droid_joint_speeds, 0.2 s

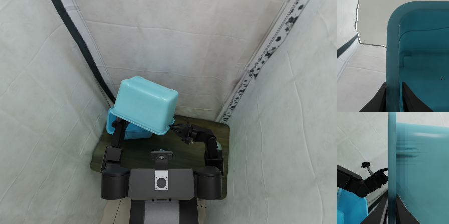R joints -23 18 0 -128 -21 62 7, 294 -42 474, 16 96 23, 52 -28 81, 9. L joints 25 -19 -10 90 26 -16 69, 423 243 484, -2 -5 100, -44 -90 -6, 18. Camera -131 -21 1348, 51 -1 -86, 0 -100 1

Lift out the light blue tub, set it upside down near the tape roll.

[-0.27, 0.10, -0.10, -0.17, 0.38, 0.22, -0.25, 1.00, 0.32, 0.21, -0.05, -0.28, -0.11, -0.07, 0.58, 1.00]
